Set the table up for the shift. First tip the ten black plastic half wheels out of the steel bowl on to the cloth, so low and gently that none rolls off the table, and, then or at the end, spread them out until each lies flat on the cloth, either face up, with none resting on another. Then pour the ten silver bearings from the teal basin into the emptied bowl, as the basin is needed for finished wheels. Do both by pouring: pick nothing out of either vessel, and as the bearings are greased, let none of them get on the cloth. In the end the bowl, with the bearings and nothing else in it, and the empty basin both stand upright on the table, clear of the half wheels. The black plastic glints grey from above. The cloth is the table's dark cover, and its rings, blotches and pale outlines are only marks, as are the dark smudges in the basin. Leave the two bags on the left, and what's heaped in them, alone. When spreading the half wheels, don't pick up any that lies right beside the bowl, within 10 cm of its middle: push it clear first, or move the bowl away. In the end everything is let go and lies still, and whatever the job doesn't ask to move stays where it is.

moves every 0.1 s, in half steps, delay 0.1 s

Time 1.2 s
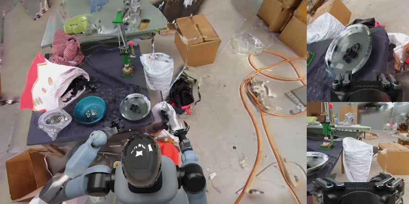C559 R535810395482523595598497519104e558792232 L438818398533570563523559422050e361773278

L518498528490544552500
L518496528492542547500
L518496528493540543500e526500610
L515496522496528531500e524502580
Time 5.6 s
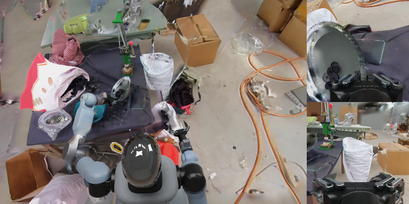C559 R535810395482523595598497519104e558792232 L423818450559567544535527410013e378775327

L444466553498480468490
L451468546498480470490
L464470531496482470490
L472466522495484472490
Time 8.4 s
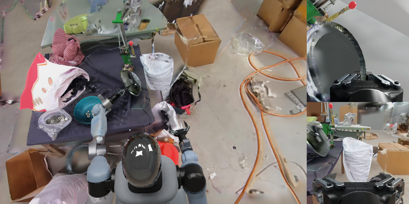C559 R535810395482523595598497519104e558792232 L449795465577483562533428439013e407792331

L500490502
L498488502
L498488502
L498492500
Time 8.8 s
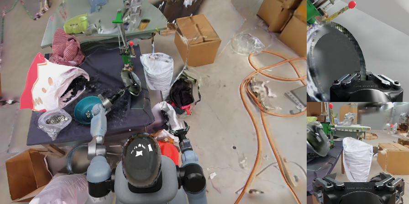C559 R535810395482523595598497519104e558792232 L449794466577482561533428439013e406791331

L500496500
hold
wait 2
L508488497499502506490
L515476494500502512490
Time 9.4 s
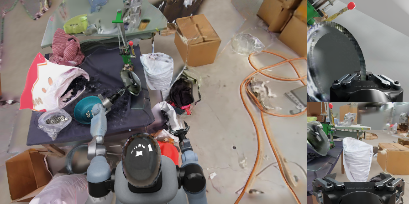C559 R535810395482523595598497519104e558792232 L449793466577484561533428439013e405792331

L532454484503504524490
L547446476502508534490
L553454469507512543490e446482491
L555476469510514551490e437468498
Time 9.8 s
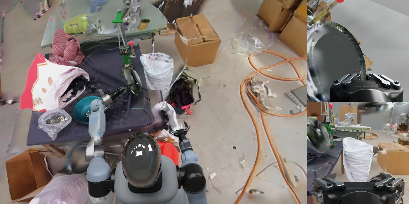C559 R535810395482523595598497519104e558792232 L457784461582504557548441435013e399790329

L552510463513516557490
L551520459517520554490
L539534457517520554490
L532540454519522554490e444452505
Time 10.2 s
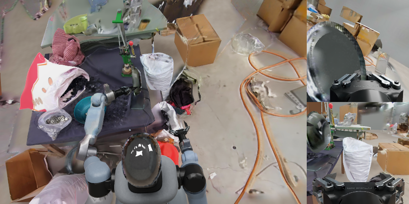C559 R535810395482523595598497519104e558792232 L465789454582529549557467424013e389783329

L526546448521524552490e442450501
L520556447521526552490
L511560444520528550490
L505558443522528548490
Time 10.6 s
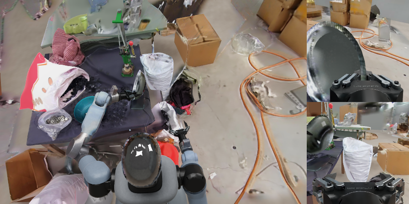C559 R535810395482523595598497519104e558792232 L469802441574555539545504411013e379774328

L492558440522526550490
L488556437522528550490
L483552430520526550490
L476554424517522552490
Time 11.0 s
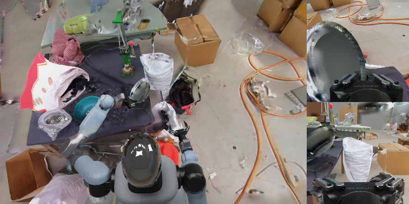C559 R535810395482523595598497519104e558792232 L465814428557574536521530407013e371767326

L470550419517520554490e460456483
L464546420519520554490
L452544423521522552490
L448546424521522552490
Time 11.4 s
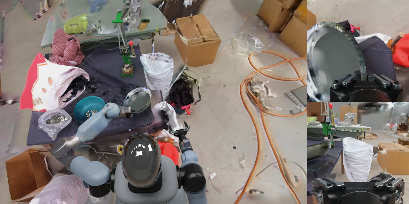C559 R535810395482523595598497519104e558792232 L456823414534585540496544410013e365760322

L448546436518516546490
L459544445513516537490
L474540469509510521490
L486536488505504509490e502524484
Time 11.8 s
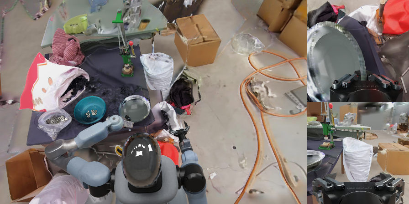C559 R535810395482523595598497519104e558792232 L448832403515588546474548416012e361757319

L492526501e506530485
L498518502
L497506508502498500538
L497504506502498500538
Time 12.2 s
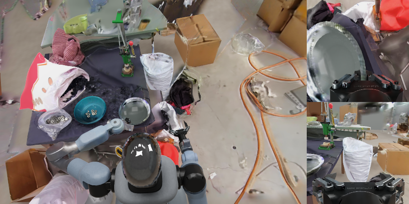C559 R535810395482523595598497519104e558792232 L447836402514587546473549417018e361760317

L497504504502498502531
L496504502500498502512e503512496
L496504502e503512496
L499502504
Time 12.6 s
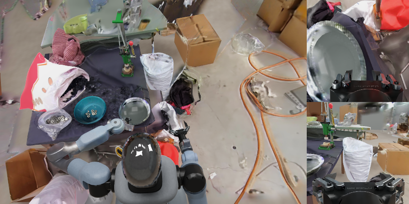C559 R535810395482523595598497519104e558792232 L447836403514587547473549417049e362761317

L496502502
hold
hold
hold
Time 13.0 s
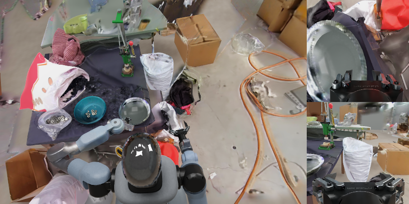C559 R535810395482523595598497519104e558792232 L447836403513587547473549417049e362761317

hold
hold
L497488494
L497478488
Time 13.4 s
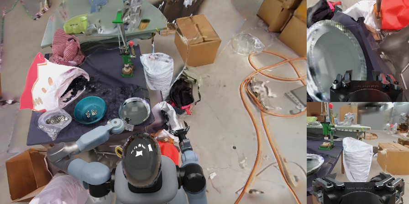C559 R535810395482523595598497519104e558792232 L446836402513587547473549417049e361760316

L493450477
L490430467
L466430472502498500500e472478455
L445442477500496498500e468478441
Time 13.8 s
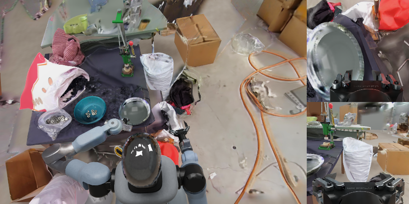C559 R535810395482523595598497519104e558792232 L441823396513588546475548416049e356754309

L408468487498490498500
L383484499498486500500
L367492503496484502500
L364494505496484502500
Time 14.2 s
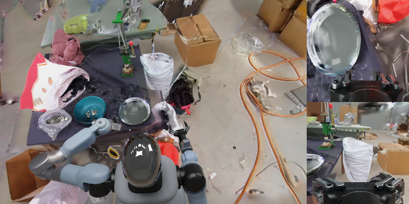C559 R535810395482523595598497519104e558792232 L421820395510589545481546413049e350746297

L362494507496482501500
L362496505496482501500
L360494506496484502500e490458453
L359496504496484502500e493464461
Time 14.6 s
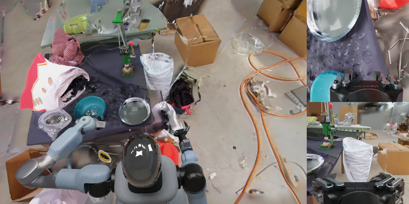C559 R535810395482523595598497519104e558792232 L393819396504590544491544411049e347736286

L368496505496482501500
L372496504496484501500
L406496504496488501500
L434496502498490502500
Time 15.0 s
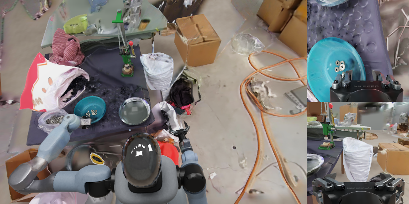C559 R535810395482523595598497519104e558792232 L369818397499591541501541409049e346730281

L474498501
L490498501
hold
hold
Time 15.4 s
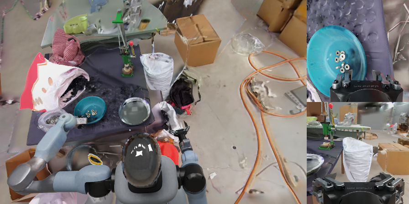C559 R535810395482523595598497519104e558792232 L366818397498591541502541409049e346730281

L501508504
L501518508
L502538514
L502554518
L503562520
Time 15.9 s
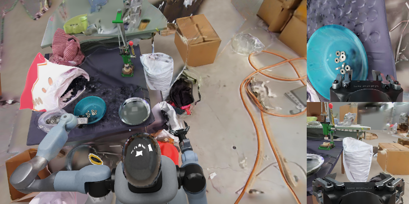C559 R535810395482523595598497519104e558792232 L366824400498591542502542409049e346734283

L501562522
L498554518
L498548514
L497532510
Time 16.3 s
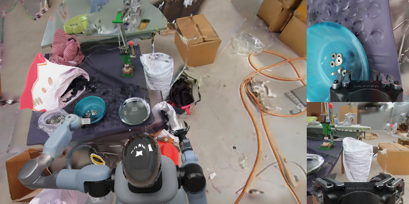C559 R535810395482523595598497519104e558792232 L366835405498591541502541409049e348742288

L501520506
L500510502500500500460
L500504500500502500460
L500502498498502500463
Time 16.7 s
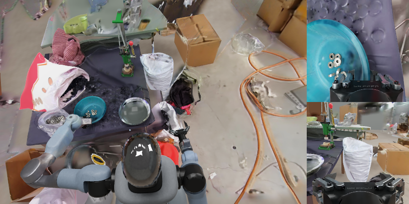C559 R535810395482523595598497519104e558792232 L366838406499591541502541409013e348744289

L498502498498500500482
L500502500500500500495
L502502500500500500495
L502502498500500500495
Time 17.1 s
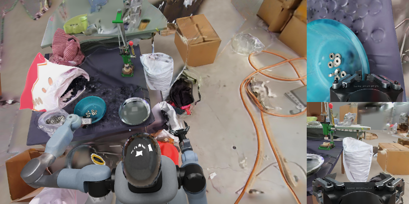C559 R535810395482523595598497519104e558792232 L366837406498591541502541409007e348744289

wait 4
L504488498
L506472499
L518438502500504498495
L529406506501506496495
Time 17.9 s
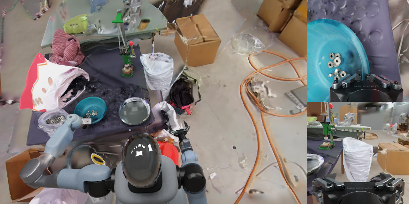C559 R535810395482523595598497519104e558792232 L368834403500593538501538407007e348742289

L546392510505508493495
L561398506505512489495
L585422499504512483495
L598440498504512481495
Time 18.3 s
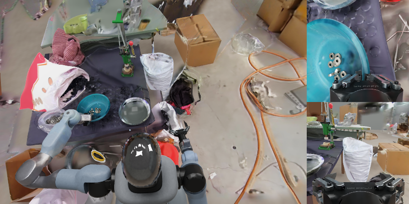C559 R535810395482523595598497519104e558792232 L384816401513592537498538407007e347739288

L612456492499512480495
L620460493499512476495
L622464493499512474495
L620466493499512476495
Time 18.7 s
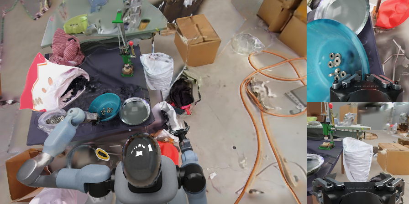C559 R535810395482523595598497519104e558792232 L406812397530590532496535406007e348742290

L620466493499512476495e514548529
L622464493497514474495e518554532
L622468493496512472495
L620470495495512474495
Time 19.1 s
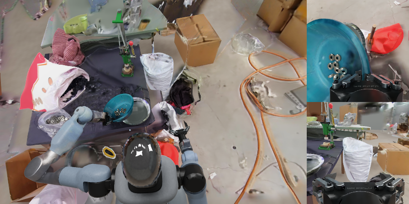C559 R535810395482523595598497519104e558792232 L435807393551583523493530405007e352752298

L623468497495514474495
L623470497495512472495
L617476497493510473495
L613478500491510473495
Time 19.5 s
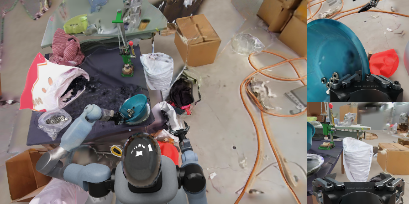C559 R535810395482523595598497519104e558792232 L461803390568573512490525404007e358762307

L586482507489504473495
L560488515487496473495
L529498523487486475495
L513500525485482476495
